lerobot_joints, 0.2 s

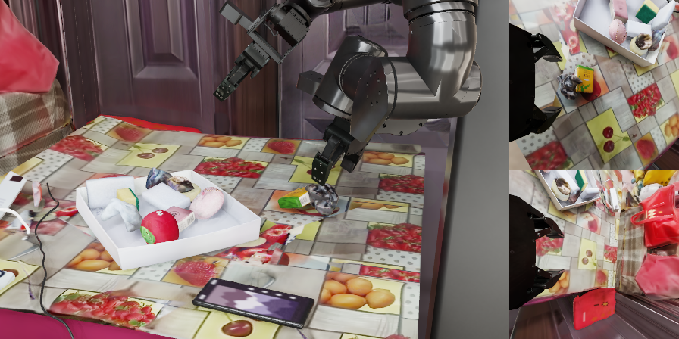R joints 10 -55 22 -118 -67 34 -33, 416 -271 164, 67 9 -74, 14 -99 0, 66. L joints 11 23 -60 -117 65 49 71, 122 -30 75, 29 -13 -95, -42 -91 0, 90. Camera -21 1116 510, 23 -91 -35, -97 -25 1
{"right_j1.pos": 9.9, "right_j2.pos": -54.8, "right_j3.pos": 22.3, "right_j4.pos": -117.9, "right_j5.pos": -67.3, "right_j6.pos": 33.9, "right_j7.pos": -32.5, "right_grip.pos": 61, "left_j1.pos": 11.3, "left_j2.pos": 22.7, "left_j3.pos": -60.2, "left_j4.pos": -116.7, "left_j5.pos": 65.4, "left_j6.pos": 49.3, "left_j7.pos": 71.3, "left_grip.pos": 84}

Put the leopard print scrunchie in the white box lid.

{"right_j1.pos": 9.9, "right_j2.pos": -54.8, "right_j3.pos": 22.3, "right_j4.pos": -117.9, "right_j5.pos": -67.3, "right_j6.pos": 33.9, "right_j7.pos": -32.5, "right_grip.pos": 62, "left_j1.pos": 8.4, "left_j2.pos": 22.5, "left_j3.pos": -61.5, "left_j4.pos": -113.0, "left_j5.pos": 64.4, "left_j6.pos": 51.4, "left_j7.pos": 66.6, "left_grip.pos": 85}
